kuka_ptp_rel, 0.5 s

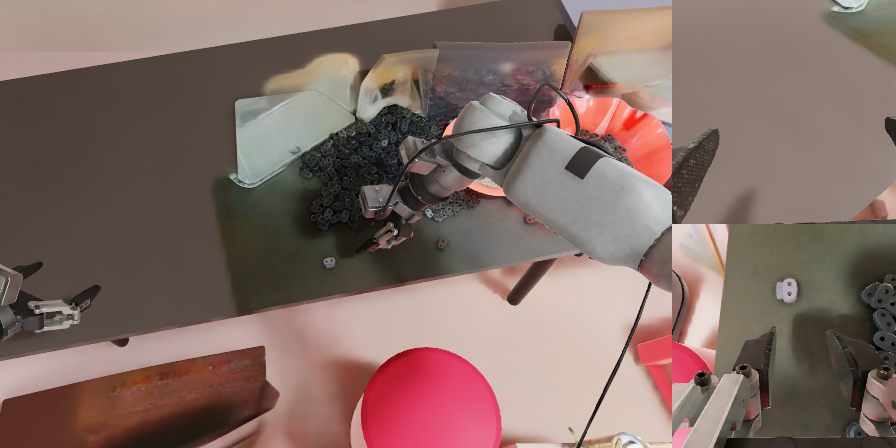R joints 12 62 -64 61 34 -7 -64, 531 3 49, -13 56 -82, 97 23 0, 36. L joints -44 17 102 -107 -66 12 16, 438 437 122, 72 -27 -64, -35 -94 0, 99. Camera 159 3 855, 45 4 -89, 2 -100 -4

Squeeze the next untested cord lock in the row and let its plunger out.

R: PTP_REL {A1 -2.09, A2 1.29, A3 1.56, A4 0.17, A5 -1.65, A6 -1.06, A7 1.02}
R: GRIP(36.2)
L: GRIP(100.3)
